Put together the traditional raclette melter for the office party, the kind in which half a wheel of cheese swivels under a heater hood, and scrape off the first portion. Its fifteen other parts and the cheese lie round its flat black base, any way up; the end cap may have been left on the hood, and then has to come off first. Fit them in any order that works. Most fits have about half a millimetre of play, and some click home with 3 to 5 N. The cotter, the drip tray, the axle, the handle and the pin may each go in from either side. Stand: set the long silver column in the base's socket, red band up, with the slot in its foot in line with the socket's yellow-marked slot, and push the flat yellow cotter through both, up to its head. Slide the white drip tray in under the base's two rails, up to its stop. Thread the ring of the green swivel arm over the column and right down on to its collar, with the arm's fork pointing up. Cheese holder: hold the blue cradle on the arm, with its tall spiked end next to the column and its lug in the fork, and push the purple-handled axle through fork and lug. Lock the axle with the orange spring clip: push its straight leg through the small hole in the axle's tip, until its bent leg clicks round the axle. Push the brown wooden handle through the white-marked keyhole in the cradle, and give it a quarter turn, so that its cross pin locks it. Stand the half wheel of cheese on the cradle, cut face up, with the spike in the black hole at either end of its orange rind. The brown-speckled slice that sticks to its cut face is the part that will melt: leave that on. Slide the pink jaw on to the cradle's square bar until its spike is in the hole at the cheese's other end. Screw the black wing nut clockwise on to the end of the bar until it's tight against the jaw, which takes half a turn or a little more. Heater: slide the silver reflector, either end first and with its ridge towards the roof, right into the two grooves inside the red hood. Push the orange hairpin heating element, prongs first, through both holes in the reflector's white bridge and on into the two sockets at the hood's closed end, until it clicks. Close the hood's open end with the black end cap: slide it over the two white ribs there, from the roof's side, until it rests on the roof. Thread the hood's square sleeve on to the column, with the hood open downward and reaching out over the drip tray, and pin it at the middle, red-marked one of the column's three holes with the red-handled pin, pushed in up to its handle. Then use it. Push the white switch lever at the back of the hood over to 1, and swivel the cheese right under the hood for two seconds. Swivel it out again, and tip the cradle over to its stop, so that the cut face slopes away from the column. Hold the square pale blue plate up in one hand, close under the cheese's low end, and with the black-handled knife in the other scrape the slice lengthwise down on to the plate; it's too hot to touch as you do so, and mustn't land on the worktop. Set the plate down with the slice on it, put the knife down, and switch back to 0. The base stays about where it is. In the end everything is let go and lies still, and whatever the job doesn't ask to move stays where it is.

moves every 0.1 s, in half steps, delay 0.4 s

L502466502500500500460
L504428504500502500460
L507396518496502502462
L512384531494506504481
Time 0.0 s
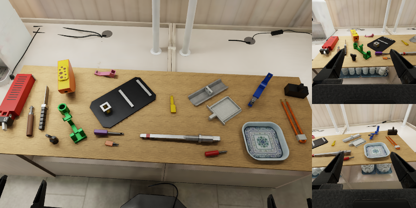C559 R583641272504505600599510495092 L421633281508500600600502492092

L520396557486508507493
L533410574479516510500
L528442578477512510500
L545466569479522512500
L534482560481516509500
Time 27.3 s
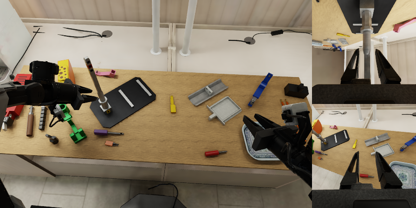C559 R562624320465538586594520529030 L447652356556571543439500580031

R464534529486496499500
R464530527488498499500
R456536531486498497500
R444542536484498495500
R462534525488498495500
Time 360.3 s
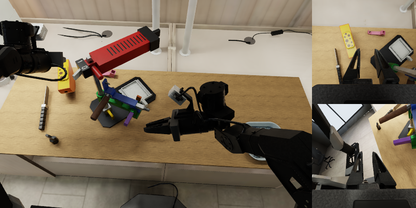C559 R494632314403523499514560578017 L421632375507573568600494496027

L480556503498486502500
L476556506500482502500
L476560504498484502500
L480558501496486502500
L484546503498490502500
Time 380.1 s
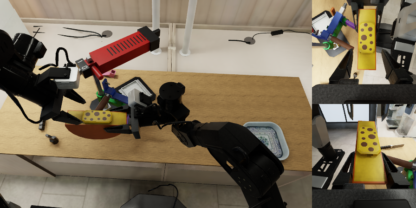C559 R466632319401506490490506599046 L454619319555584501511495401057

R553500512490502495490
R567502509486504495490
R575502511483504493490
R579496513486506495490
R577494505486506497490
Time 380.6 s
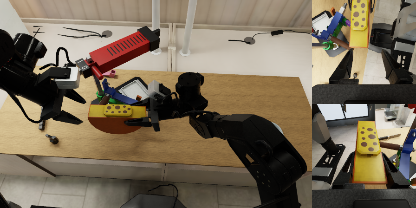C559 R480633325401512491493515599046 L454619319555584501510494401057

R578494501486506497490
R552498500488504499490
R552494498488506499490
R564492492488506499490
R575486489488508501490
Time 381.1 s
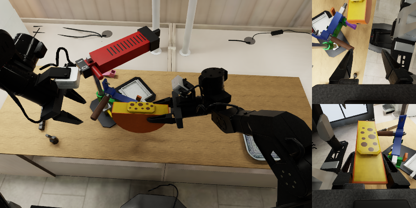C559 R499632326401515494498526596046 L454619319555583501510494401057

R554490496492506501490
R550492495498514496490
R562490494504522494490
R550488493504516496490
R516492505512514493490
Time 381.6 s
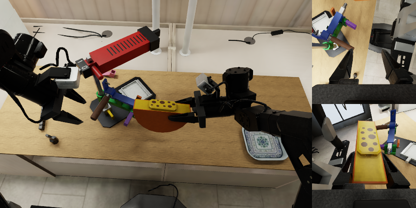C559 R513629326401516500505532595046 L454619319555583501510494401057

R487504515519516489490
R462500525523516490490
R446494532526514492490
R456498523518508497490
R452506523510504499490
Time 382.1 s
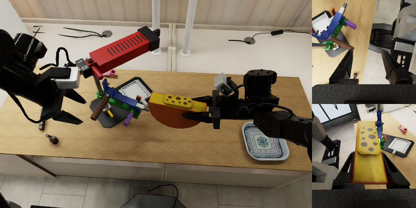C559 R520628329404523519523521595046 L454619319555583501510494401057

R442510532510506499490
R432510537512506499490
R455506519508502499490
R459508515
R457510519504500502490
